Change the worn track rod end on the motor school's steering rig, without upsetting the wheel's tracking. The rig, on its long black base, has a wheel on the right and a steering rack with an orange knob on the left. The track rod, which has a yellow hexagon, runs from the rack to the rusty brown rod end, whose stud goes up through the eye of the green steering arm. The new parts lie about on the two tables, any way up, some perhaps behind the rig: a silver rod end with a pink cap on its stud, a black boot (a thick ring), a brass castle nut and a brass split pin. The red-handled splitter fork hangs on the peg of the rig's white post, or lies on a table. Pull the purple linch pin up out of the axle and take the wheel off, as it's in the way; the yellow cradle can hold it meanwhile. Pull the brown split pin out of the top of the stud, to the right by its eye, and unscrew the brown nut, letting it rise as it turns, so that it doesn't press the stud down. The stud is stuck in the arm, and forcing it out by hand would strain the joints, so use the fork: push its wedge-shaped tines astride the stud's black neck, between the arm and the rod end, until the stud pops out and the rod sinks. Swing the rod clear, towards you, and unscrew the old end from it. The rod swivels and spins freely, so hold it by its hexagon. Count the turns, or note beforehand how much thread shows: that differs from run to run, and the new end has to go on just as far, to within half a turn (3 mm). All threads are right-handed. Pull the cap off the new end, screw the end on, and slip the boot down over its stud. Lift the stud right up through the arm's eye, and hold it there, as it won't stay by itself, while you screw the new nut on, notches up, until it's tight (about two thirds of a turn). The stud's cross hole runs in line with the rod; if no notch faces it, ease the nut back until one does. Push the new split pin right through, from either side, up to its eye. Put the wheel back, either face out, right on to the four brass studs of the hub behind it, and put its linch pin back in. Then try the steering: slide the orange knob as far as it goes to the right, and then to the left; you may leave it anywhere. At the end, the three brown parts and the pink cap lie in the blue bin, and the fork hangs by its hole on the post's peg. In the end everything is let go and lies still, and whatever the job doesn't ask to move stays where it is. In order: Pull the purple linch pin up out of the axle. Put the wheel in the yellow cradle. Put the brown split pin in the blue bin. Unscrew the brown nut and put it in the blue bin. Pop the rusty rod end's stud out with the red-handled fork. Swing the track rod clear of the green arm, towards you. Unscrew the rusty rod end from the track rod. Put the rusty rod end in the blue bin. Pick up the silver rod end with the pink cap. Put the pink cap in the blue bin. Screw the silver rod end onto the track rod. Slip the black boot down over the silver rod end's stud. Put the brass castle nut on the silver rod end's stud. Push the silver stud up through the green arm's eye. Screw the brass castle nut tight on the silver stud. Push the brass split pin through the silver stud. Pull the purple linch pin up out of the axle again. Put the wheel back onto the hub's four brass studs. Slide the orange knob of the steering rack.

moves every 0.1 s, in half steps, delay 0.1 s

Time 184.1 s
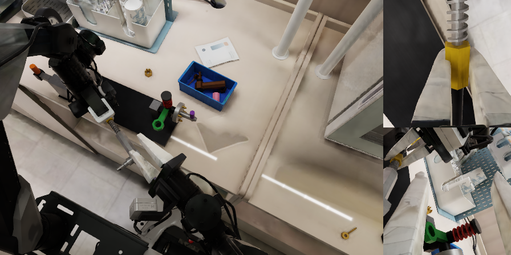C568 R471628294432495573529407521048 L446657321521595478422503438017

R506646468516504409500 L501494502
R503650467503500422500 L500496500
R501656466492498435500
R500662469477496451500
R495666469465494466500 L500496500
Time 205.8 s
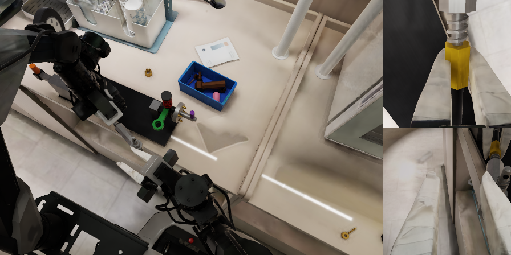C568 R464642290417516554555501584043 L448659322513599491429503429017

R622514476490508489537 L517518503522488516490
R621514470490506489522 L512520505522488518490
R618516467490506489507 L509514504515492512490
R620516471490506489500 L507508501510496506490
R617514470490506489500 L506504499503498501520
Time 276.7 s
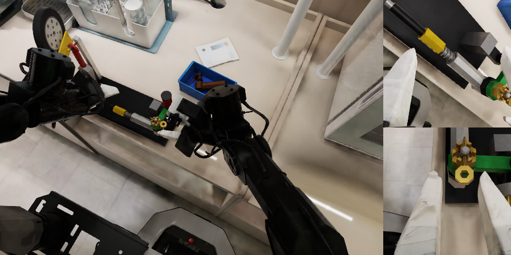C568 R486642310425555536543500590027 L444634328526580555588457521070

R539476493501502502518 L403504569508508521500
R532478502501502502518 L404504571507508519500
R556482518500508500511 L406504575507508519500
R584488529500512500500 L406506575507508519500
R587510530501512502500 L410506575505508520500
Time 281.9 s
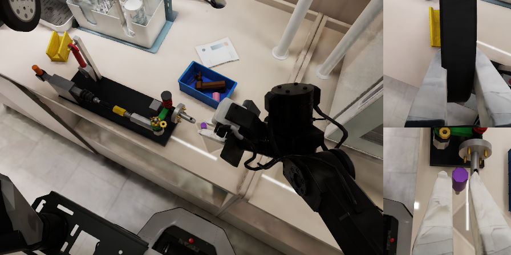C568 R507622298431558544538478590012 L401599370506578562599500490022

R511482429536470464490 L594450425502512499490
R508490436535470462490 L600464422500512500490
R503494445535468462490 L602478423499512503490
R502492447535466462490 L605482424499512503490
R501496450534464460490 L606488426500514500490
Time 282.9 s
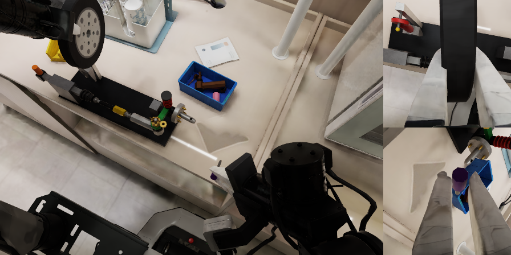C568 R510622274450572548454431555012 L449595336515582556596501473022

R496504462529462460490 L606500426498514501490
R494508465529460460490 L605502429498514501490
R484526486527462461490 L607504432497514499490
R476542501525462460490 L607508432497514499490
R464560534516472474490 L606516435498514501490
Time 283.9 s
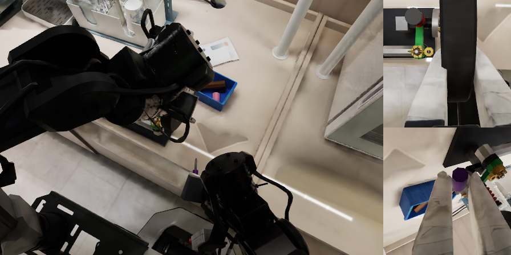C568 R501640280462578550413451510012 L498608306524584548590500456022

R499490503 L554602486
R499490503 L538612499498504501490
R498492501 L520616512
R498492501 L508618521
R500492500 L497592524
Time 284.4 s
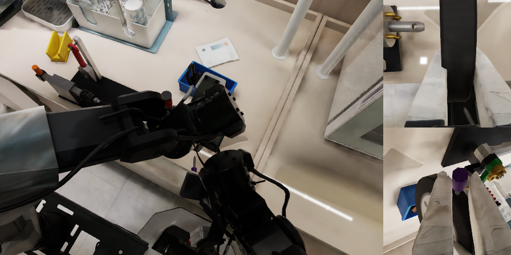C568 R501640280461577551413451509012 L508635306525585546588500452022

R500494500 L485564523
L488522515
L496500509
L502492504
L502490504
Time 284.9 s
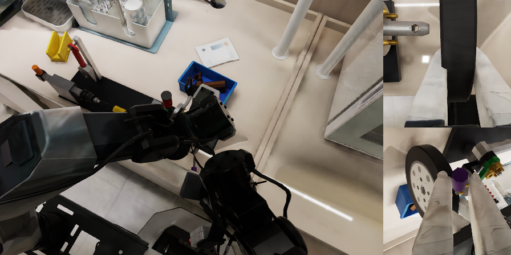C568 R501639280461577551413451509012 L506644308524586546588501453022

L502490504
L502492504
L502492504
L502494504
L501494502
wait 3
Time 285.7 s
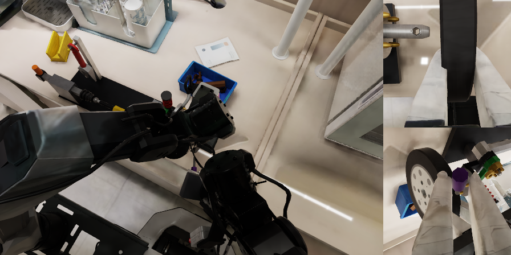C568 R501639280461577551413451509012 L506643309524585546588500453022

hold
L496498502503502501490
L490496503
L482494505506502499490
L478494505507502501490
L477498507
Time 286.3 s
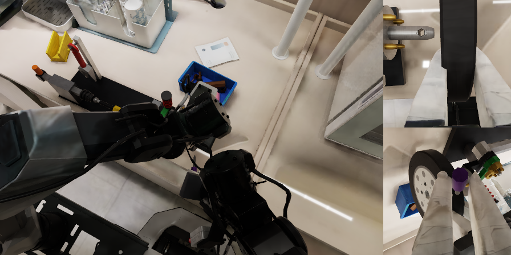C568 R501639280461577551413451509012 L504641309526584548587502451022

L479500508
L479502511
L478502509
L477502512
L475500513
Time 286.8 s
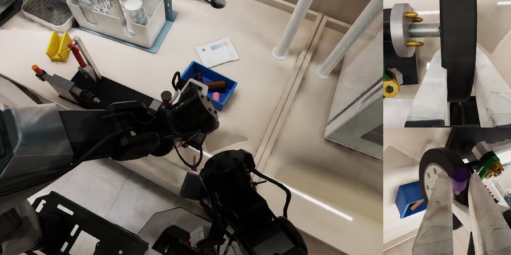C568 R501639280461577551413451509012 L499641312525583549587502451022

L480502510
L484502508
L493502504
L496502500
hold
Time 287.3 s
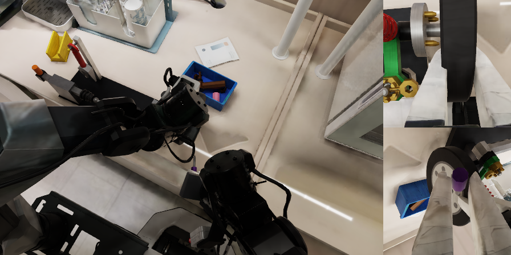C568 R501639280461577551413451509012 L496641313525583549587502451022

hold
L495502503502500499490
L491504505
L486504507
L484504508499500498490
L480504510
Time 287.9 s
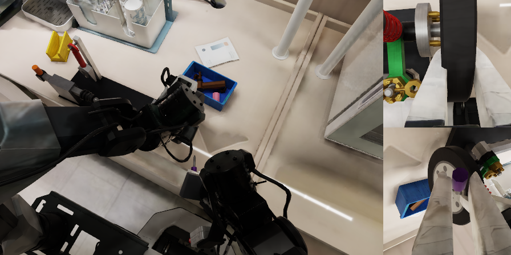C568 R501639280461577551413451509012 L495641314527583549587501450022

L479504511499498498490
L482504509
L485502505
L491502505
L491502505
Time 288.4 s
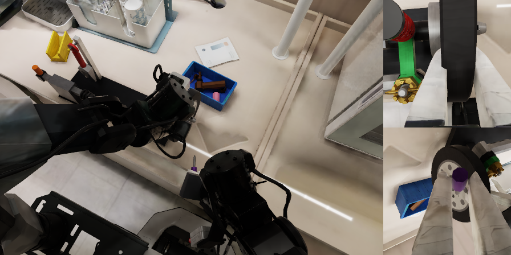C568 R501639280461577551413451509012 L493642315529583548587499450022

L491502505
L491502505
L491502505
L491502505
L493502504
L493502504
L493502504
L494500505
L496500505
L496500505
L496500505
L496500505
L496500505
L496500505
L496500505
L496500505
R500500509495508507490 L496500505500498500523
R502500517490516516490 L496500505500498500523
R500502531481528530490 L500498500500498500519
R503506541474538538490 L513500486
R502506548473540540490 L506480472497504499500
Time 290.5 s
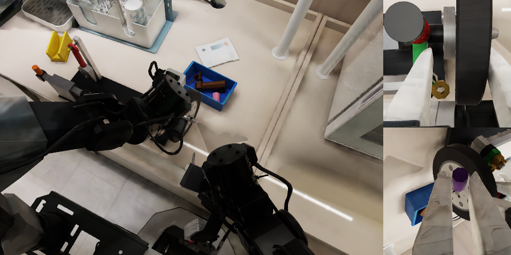C568 R500639284456575549427438529012 L490641317526582551588501453044

R501504547473540540490 L497458459496506497500
R501504547471540540490 L498450456495506496500
R501504547471538540490 L502456461497506495500
R501504547469536540490 L489484479498506496496
R501504547468536539490 L472504494500506496500
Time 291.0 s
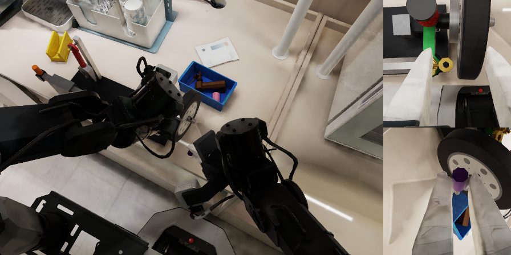C568 R499639295447570547468432566012 L486631313526581552588501453043

R501504547468536539490 L437518512502504495500
R500504545466534540490 L412520522504502491500
R500506545464534539490 L396520526506500490500
R501504547464534539490 L396520526507502492500
R500504545464532539490 L398520529507502492500
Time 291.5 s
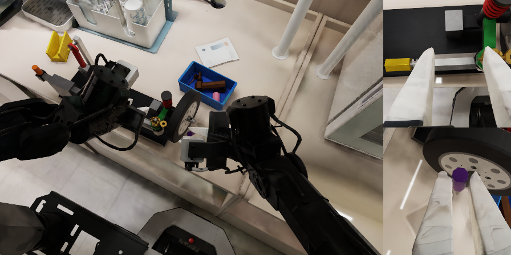C568 R499639306438564545514453587012 L464634321529575559588502453041

R500504545464532539490 L399520531506500490500
R501504547461530538490 L399522531508500489500
R499504547461528538490 L399522531508500489500
R500502540469524532490 L398522534508498489500
R502504530476518523490 L397520536508498489500
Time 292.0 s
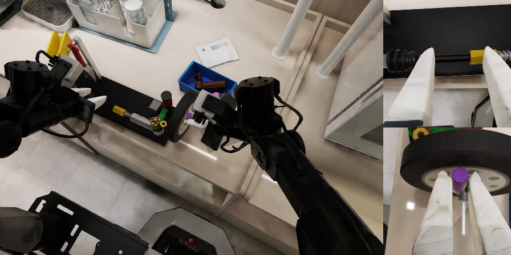C568 R498640316429557543547492588012 L437637331532567567589502455041

R501504515488508511490 L398520538506500490500
R501500506 L399518540508500489500
L400516542510500488500
L398516543510500488500
L398516543510500488500
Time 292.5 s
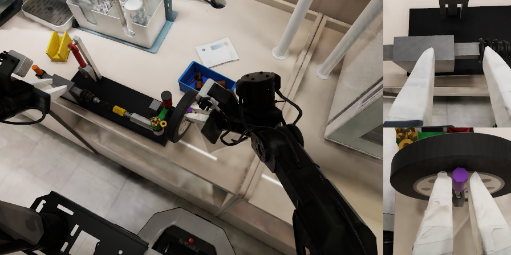C568 R498640318428555543550499586012 L410641340534559573590502456041

L399516544511500490500
L417514540511502490500
L434512534508502489500
L471506519504504491500
L500500509504506494500
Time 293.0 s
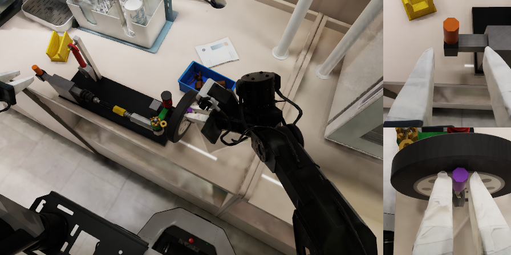C568 R498640318428555542550499586012 L388644348533553578592501460041

L520496503502508495500
L522498504502508495500
L522498504503508496500
L522496504503508496500
L517498503501506497500
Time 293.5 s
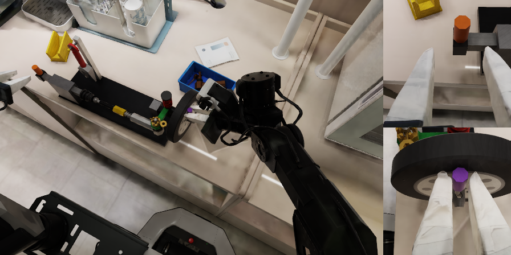C568 R498640318428555542550499586012 L389644349535551578591501458041

L510500502
L504500500
hold
hold
hold
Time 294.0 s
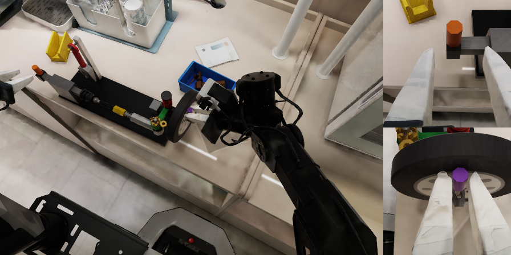C568 R498640318428555542550499586012 L390644349537551578590500457041

hold
R504500503499500503490
R505500504
R505500504
hold
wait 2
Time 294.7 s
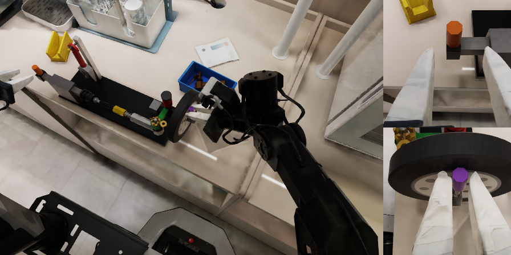C568 R499639318428555542550500586012 L390644349537551578590500457041

R496506497
R495512494
R495520496
R499522498
R500526500
R502534499
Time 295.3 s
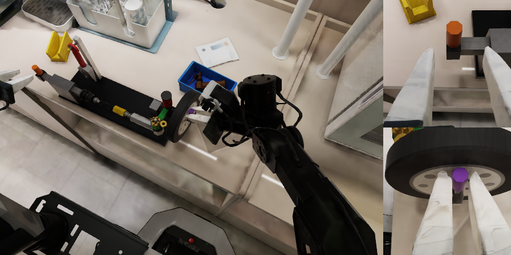C568 R499642318427554543550500586012 L390644349537551578590500457041

R502534499
R502530499
R500514500
R500506500
R502504499
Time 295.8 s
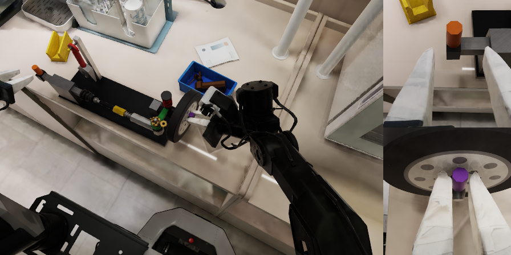C568 R499647318427554542550500586012 L390644349537551578590500457041

R502504499
R502504499
R502504499
R502504499
hold
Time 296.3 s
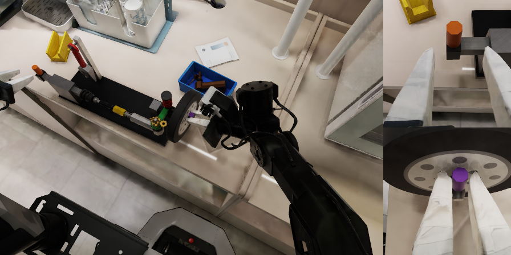C568 R499647318427554543551500586012 L390644349537551578590500457041

hold
hold
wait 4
R500504500498500501519 L505508506500500500485
R500502500498500501519 L513516512500502500485
R500500500498500501516 L518530522497502499491
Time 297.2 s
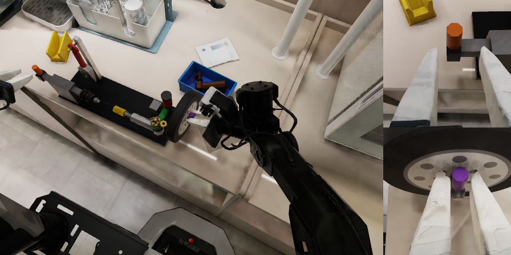C568 R499648318428555542551501586028 L391644350537550578590501456027

R498488501 L519538529
R515474495 L518536531
R533466485 L517530529
R536460482 L513518520
R536464486 L507510514
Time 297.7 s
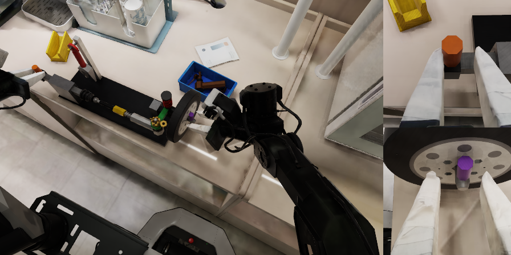C568 R503645316428555542551501586030 L395651356538552577590499456026

R526468485501498502530 L510504502
R524468486501498502530 L517500494
R542444476503502501518 L528502484
R559422466 L537504479
R554424470 L538504478
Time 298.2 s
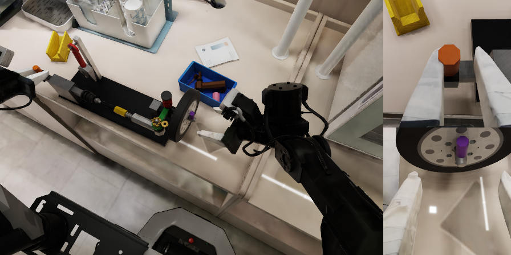C568 R512637310428556542551502586059 L398651356536551578591501458026

R541440479503502501500 L534504483
R519472488 L521504489
R504486495 L516504492
R497492499 L516504492496504497500
R497494499 L516504492496504497500
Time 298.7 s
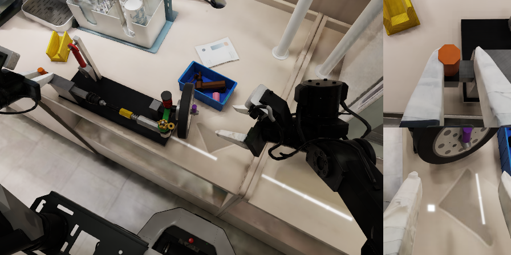C568 R519630308429556544554502584059 L400651355535551578591502458026

R497492499 L516504492498506496500
R497492499 L516504492498506496500
R498494501 L514504493498504496500
R498496501 L514504493498504496500
L514504493498504496500
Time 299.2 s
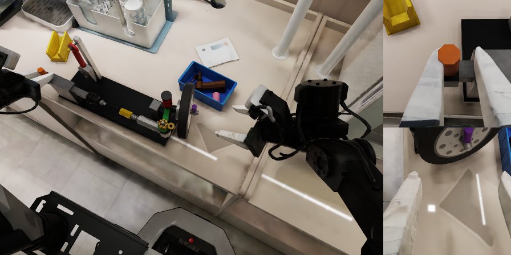C568 R518630308429555544553502585059 L400651355535551579591502458026

L514504493496506497500
L514504493496506497500
L514504493498504496500
L514504493
L514504493498504496500
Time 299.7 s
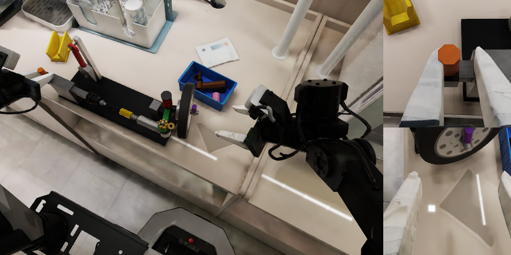C568 R518630308429555543553502585059 L400651355535551579591502458026

L514504493496506497500
L514504493496506497500
L514504493498504496500
L514504493
L514504493498504496500
